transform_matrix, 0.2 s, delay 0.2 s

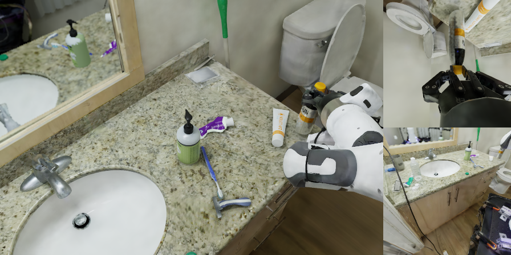R 770 198 200, 88 21 -42, -23 97 0, 31. Camera 8 336 879, 60 18 -78, 30 -95 1
matrix: -0.410 -0.234 0.881 0.770 -0.101 0.972 0.212 0.198 -0.906 -0.002 -0.422 0.200; gripper: 0.031

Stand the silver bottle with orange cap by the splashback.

matrix: -0.410 -0.244 0.879 0.753 -0.104 0.970 0.221 0.270 -0.906 -0.001 -0.423 0.268; gripper: 0.000
